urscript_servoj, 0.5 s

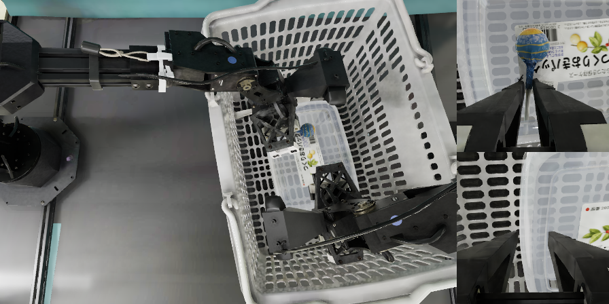R joints 22 2 22 -11 69 15, -95 -146 113, 18 3 -98, 96 20 18, 20. L joints 7 25 -10 -10 52 3, 46 -89 125, -9 -42 -90, -98 -13 15, 6. Camera -135 1 684, 24 4 -97, 2 -100 -4
servoj([0.3875, 0.0365, 0.3849, -0.1877, 1.1974, 0.2575]) # right
rq_move(178) # right
servoj([0.1275, 0.4362, -0.1812, -0.1808, 0.9020, 0.0543]) # left
rq_move(232) # left

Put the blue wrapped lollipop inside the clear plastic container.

servoj([0.2611, -0.0671, 0.2045, 0.1533, 1.4517, 0.0436]) # right
rq_move(255) # right
servoj([0.1002, 0.6776, -0.8680, 0.0092, 1.4999, -0.0802]) # left
rq_move(255) # left
